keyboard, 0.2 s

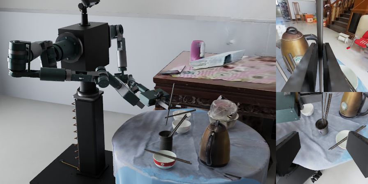R 1 583 1450, 57 69 45, 46 18 -87, 61. L 159 654 1566, 61 18 -77, -78 -4 -62, 6. Camera 929, 0 34 94, 100 0 0

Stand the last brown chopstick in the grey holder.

R> x1 L> d1 f10 s1 x6
